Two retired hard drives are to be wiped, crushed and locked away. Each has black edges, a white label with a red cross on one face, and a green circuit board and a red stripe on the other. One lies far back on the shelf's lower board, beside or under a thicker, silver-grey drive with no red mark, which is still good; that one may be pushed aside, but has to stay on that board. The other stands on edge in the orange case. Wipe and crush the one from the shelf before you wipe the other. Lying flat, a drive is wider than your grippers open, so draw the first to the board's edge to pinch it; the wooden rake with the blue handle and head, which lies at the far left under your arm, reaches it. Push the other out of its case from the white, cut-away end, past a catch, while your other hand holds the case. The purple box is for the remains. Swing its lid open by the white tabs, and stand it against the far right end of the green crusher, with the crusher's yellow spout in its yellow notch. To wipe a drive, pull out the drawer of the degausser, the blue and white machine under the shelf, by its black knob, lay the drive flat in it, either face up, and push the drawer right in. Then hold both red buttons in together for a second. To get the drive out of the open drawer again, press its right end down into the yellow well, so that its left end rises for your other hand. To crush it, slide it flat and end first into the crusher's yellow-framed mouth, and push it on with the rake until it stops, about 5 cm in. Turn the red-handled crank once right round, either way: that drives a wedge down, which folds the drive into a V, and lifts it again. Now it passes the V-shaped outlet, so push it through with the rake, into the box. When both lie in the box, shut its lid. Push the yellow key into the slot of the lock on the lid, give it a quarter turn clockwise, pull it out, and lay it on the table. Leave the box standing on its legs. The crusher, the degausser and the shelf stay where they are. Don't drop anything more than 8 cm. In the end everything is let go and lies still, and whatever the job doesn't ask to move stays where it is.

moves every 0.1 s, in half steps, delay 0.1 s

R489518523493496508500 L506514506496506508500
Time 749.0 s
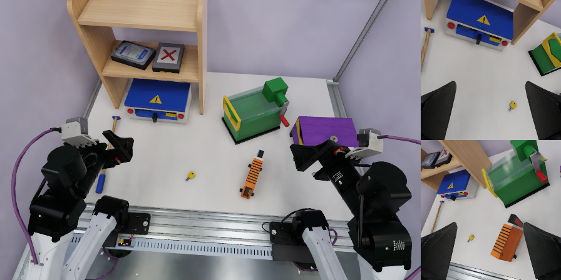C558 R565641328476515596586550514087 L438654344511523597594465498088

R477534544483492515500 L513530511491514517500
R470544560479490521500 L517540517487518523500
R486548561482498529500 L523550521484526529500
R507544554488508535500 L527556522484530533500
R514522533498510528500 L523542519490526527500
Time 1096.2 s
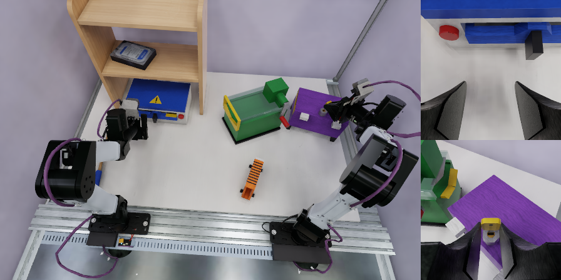C558 R613678398454518587589500546023 L434710394508549587599503489060

R500518502494504502490
R500520502494504500490
R500522500
R502526502
R504528502
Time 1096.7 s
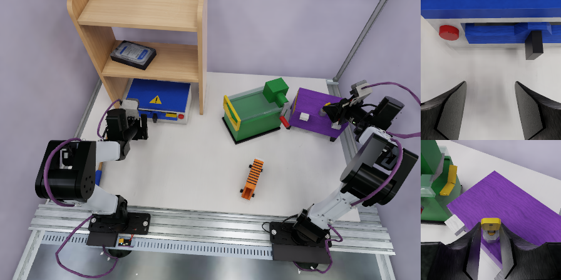C558 R613680397454519587589501546023 L434710394508549587599503489060

R502524502
R502526502
R500524502
R500524502
R502524502
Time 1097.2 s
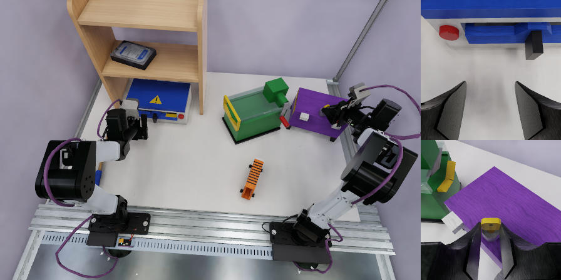C558 R613683397455519587589501546023 L434710394508549587599503489060

R502526502
R502524502
R500524500
R500524500494502502490
R500524500494504502490
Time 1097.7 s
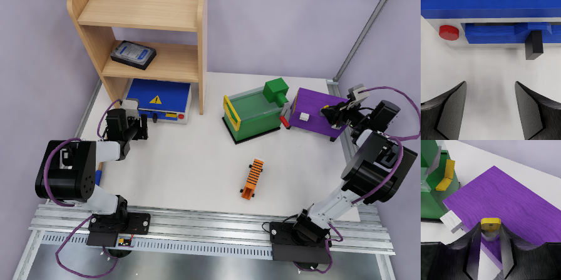C558 R613684397454518587589500546023 L434710394508549587599503489060

R500524500494504502490
R500524500494504502490
R502522502492504504490
R504522500492504504490
R504524502490504505490
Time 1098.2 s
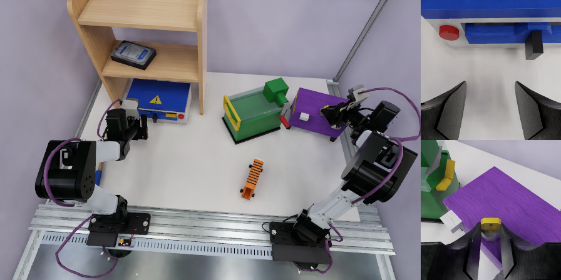C558 R613684397454517587588499547023 L434710394508549587599503489060

R502520502494520502490
R500516502496534502490
R502514500498548502490
R504512502496556504490
R506514502494560506490
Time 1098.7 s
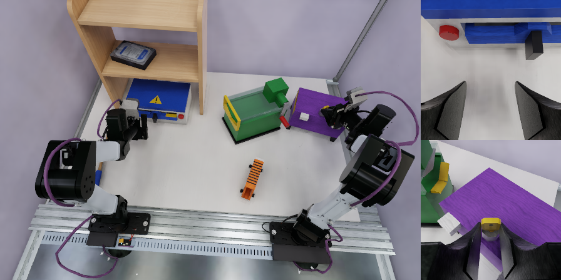C558 R613684397464515592593495537023 L434710394508549587599503489060

R506514502493560508490
R506514502493562510490
R506514502493562510490
R508514502495562510490
R508514502494560508490
